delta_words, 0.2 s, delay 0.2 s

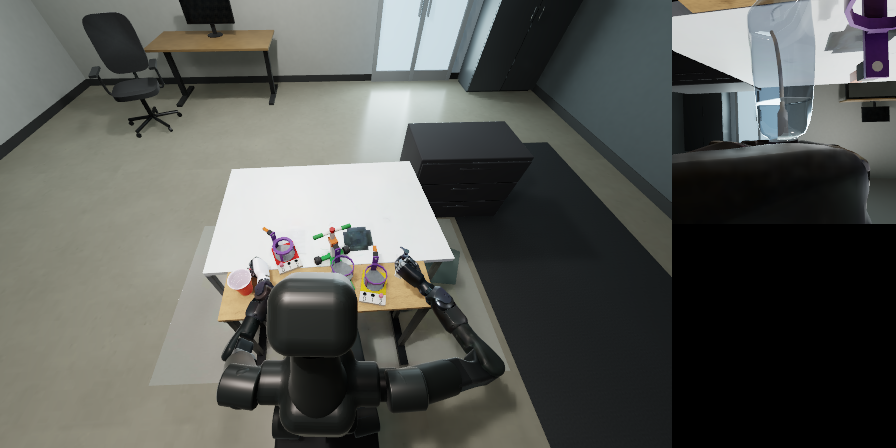R 285 945 585, 5 33 94, -100 -3 6, 23, tips -54 93 165, -58 136 178, -50 91 113, -69 94 108, -86 95 101. L -408 1134 636, -85 50 17, 19 -1 98, 13, tips -4 121 150, -4 160 159, 16 107 102, 27 112 103, 43 113 105. Camera 1141, 0 78 63, 100 0 0

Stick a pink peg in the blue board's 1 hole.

R right 23 down 49 away 7 cw 5 close 23t500499500i500500500 L up 5 tipaway 0 close 11
